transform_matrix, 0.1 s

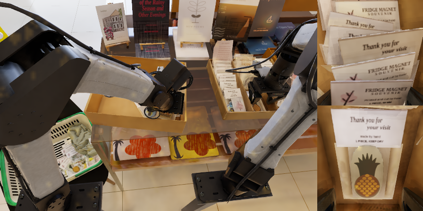R 260 -414 38, -8 0 -100, -1 -100 0, 66. L 271 -88 33, 42 -30 -86, -29 -94 19, 66. Camera -94 8 572, 56 -9 -82, -10 -99 4
right matrix: 0.996 -0.012 -0.083 0.260 -0.012 -1.000 0.005 -0.414 -0.083 -0.004 -0.997 0.038; gripper: 0.066
left matrix: 0.860 -0.291 0.419 0.271 -0.172 -0.939 -0.299 -0.088 0.481 0.185 -0.857 0.033; gripper: 0.066

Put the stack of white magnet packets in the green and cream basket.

right matrix: 0.996 -0.013 -0.083 0.259 -0.012 -1.000 0.010 -0.414 -0.083 -0.009 -0.997 0.064
left matrix: 0.866 -0.281 0.413 0.265 -0.168 -0.943 -0.288 -0.082 0.470 0.180 -0.864 0.050; gripper: 0.061
